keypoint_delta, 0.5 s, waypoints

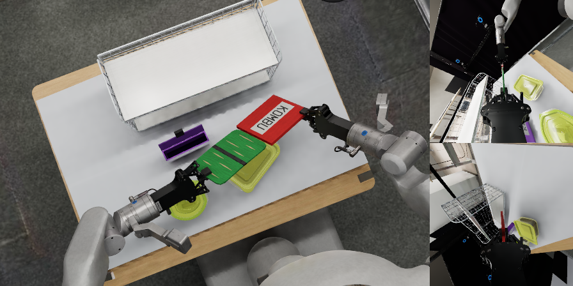R 221 1211 164, -67 62 41, 25 71 -66, 9. L -17 1155 20, 85 17 50, 24 72 -65, 4. Camera 1378, 0 100 8, 100 0 0

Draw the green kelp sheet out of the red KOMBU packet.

R507502508501504496497494505 L493496493500496503502503497
